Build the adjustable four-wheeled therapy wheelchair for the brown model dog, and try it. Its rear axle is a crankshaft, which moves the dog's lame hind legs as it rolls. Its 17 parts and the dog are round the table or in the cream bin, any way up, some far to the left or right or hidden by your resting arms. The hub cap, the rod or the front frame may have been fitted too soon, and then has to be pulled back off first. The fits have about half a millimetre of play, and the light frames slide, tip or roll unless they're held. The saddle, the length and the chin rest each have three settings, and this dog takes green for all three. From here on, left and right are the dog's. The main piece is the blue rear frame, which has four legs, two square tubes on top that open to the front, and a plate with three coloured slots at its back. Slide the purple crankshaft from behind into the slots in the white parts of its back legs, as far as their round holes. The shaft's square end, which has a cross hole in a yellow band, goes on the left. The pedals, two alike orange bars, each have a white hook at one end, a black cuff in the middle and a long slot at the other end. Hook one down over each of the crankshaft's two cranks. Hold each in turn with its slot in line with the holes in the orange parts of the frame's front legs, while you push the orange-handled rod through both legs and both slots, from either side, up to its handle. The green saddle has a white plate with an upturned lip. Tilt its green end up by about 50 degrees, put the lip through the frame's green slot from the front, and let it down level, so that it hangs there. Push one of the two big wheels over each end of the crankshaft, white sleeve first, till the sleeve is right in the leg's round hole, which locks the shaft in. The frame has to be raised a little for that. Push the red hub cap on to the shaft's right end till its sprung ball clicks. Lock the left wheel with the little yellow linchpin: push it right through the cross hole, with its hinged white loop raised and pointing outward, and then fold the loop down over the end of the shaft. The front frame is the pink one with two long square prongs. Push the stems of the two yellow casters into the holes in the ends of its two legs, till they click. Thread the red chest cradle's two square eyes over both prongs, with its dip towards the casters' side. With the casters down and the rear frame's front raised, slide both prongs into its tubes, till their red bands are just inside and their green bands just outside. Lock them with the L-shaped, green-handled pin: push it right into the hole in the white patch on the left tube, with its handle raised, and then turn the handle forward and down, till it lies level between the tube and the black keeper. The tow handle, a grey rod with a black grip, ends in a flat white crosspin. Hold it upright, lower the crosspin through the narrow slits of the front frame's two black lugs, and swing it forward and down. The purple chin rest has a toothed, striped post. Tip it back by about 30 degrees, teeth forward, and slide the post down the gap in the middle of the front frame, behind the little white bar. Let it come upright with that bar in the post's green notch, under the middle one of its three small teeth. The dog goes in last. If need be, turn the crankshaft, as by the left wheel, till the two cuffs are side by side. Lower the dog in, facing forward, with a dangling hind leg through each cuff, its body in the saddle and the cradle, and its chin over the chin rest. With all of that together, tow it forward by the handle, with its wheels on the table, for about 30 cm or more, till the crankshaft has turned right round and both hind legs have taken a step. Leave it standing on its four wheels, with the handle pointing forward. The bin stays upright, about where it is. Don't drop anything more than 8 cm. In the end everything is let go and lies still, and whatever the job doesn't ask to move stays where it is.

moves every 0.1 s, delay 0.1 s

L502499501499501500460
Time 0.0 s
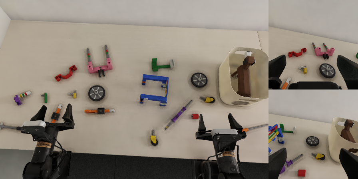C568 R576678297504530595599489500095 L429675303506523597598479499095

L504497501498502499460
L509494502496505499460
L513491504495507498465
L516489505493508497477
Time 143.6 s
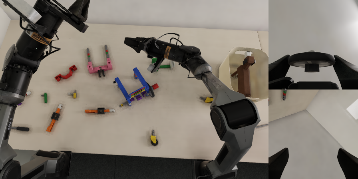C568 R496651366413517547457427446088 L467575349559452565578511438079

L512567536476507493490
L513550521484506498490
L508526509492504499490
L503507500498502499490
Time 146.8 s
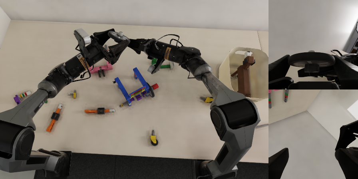C568 R497653365414518547456427448088 L488639354581496559554465424079

R515490491 L504510499499502502490
R515489488500499502500 L502508500
R514489485497499504500 L500506501
R508488484489500510460 L499502501
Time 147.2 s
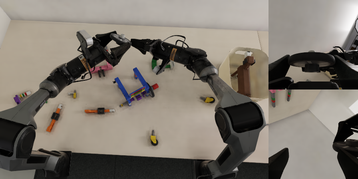C568 R502651364415518549456426450088 L489642353582498557553464423079

R502489484482501515460
R499491486474503520460 L499496501
R498492488470504523474 L499496501
R497492488467504525487 L499496501
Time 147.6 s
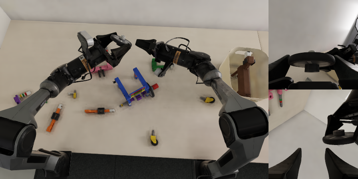C568 R504649361414514549469409472031 L490642353582499557553464423079

R496491487467503526500 L499496501
R496491487466503527500 L499497501
R496491488466503527500 L499497501
R497492489466503527500 L500497500
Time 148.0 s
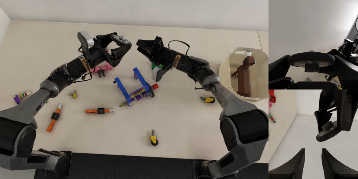C568 R503649358414508551496400509029 L490642353582499557553464423079

R498493489466502527500 L500497500
R500493489467502527500 L500497500
R501493490467502527500 L499497501
R500494491471502524500 L499498500
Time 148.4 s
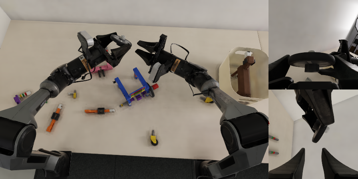C568 R503649356416503554525414544029 L490642353582499557553464423079

R498494493475501522500 L500498500
R494495498485500515500
R490495502492499508500
R491496501498499504500
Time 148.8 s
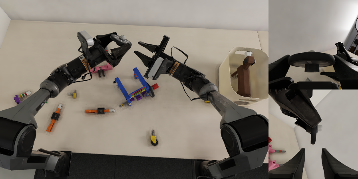C568 R502648355417499556541431560029 L490642353582498557553464423079

R494498501
R498500501
hold
hold
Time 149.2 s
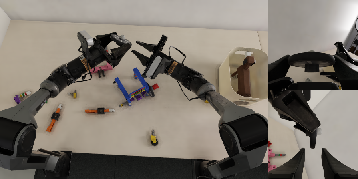C568 R500647355417498556542432560029 L490642353582498557553464423079

R494500504
R489499507500499499500
R484498509
R483499510499499499500
R485501508
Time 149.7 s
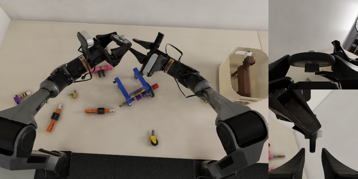C568 R496647358416498555541432560029 L490642353582498557553464423079

R488501507
R494501504
R497501502
hold
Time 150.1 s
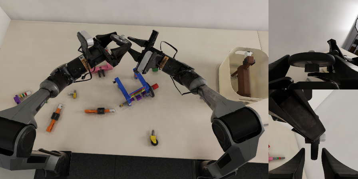C568 R493647359416499554540432561029 L490642353582498557553464423079

hold
hold
R501500501499500500471
R500500501499500500471
R500500501499500500486
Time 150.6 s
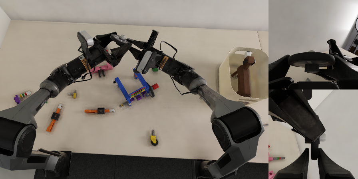C568 R493647359416499555541432561010 L489642353582498558553464423079

R500501500499500500491
R500501500499500500491
R500501499499500500491
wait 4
L500500500500500501514
L500500500500500501509
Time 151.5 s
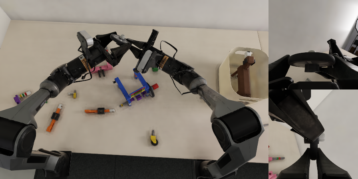C568 R493647359416499555541432561010 L489642353582498558553464423080

L500500500500500501507
hold
L500503501
L500502501
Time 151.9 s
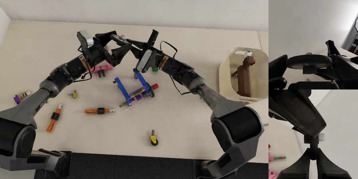C568 R493648360417500555541434563010 L490641353582498557553465423088

R500498499 L500502501
R500498499 L499502501
hold
R500498499
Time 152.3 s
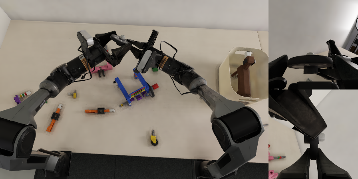C568 R493648360417500555541433562010 L489641353582498558553465423088

R500498499
hold
hold
hold
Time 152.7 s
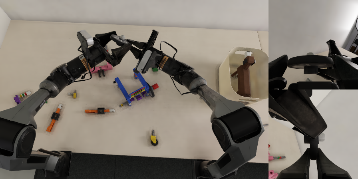C568 R493647359416500555541433562010 L489642353582498558553465423088

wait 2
R501500502498501501491
R503501504496502501491
R507504508491504503491
R511506511486507505491
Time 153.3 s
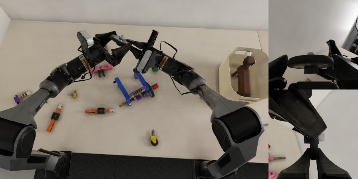C568 R493647359416500555542435563010 L489642353582498558553465423088

R516509515480510507491
R522511519477513509491
R530515523472516511491
R537519527469519513491
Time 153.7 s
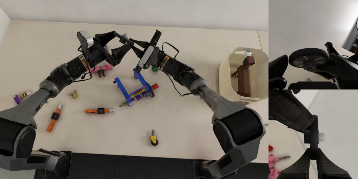C568 R497651362422505562553453571010 L489642353582499558554465423088

R549521534475521510491 L499500498
R558520538482521507491 L497500497
R566517540491518501491 L493500494
R569517540496516497491 L490500491
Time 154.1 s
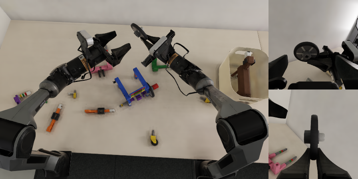C568 R514656372436513575571473565010 L489642353582499558554465423088

R569516538500514495491 L486501488
R569511535503512493491 L485501487
R566495531508510492491 L480503491500497497500
R563480527513507492491 L475505495501493496500
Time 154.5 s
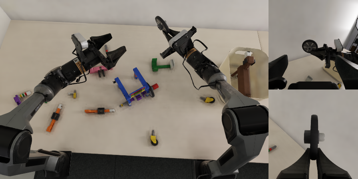C568 R538660383448516584578468554010 L484642350581499558554465424088

R543456518516503495491 L465510504502485493460
R527439510518500498491 L457512513503478492460
R508430500517497501491 L446518517503471493462
R497423492517495503491 L438523518503466495482
